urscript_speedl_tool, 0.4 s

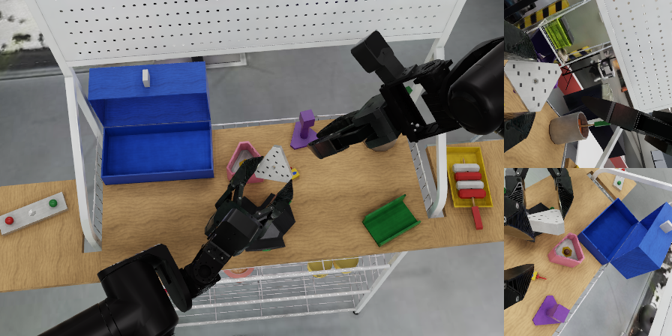R 116 816 446, -62 78 13, 56 31 77, 33. L 40 859 408, 51 19 84, 79 28 -55, 58. Camera 1100, 0 90 43, 100 0 0

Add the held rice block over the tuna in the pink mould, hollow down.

speedl(in_tool([-0.003, 0.060, 0.049, -0.58, 0.35, 0.19]), a=5) # right
rq_move(163) # right
speedl(in_tool([-0.049, -0.060, 0.043, 0.00, -0.54, -0.45]), a=5) # left
rq_move(136) # left
